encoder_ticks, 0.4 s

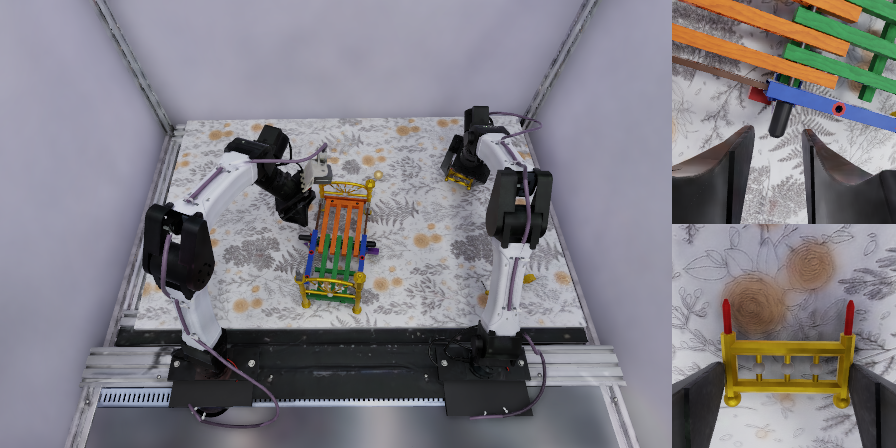R joints -2 134 109 -41 9 22, 522 -337 30, 41 -16 -90, -44 -90 -4, 76. L joints -21 106 90 -61 38 52, 323 101 135, -5 -64 -77, -97 -16 20, 31. Camera -180 10 949, 51 2 -86, 0 -100 -2
2020,3568,3291,1578,2147,2303,76,1812,3255,3068,1354,2483,2638,31

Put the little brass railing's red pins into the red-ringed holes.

2074,3343,3087,1528,1949,2710,35,1673,3319,3207,1354,2340,2045,32
